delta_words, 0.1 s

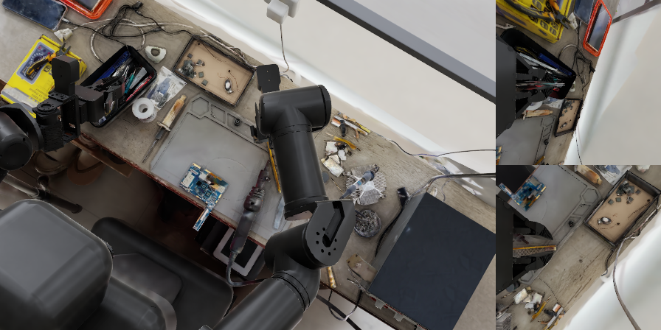R 49 1316 258, -7 100 3, 98 6 16, 29. L -305 1274 374, 43 70 58, 90 -25 -36, 7. Camera 1363, 0 99 14, 100 0 0

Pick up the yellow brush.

R right 1 down 4 near 2 tipnear 1 ccw 1 tipright 1 open 1 L left 4 down 7 away 2 tipaway 0 close 7
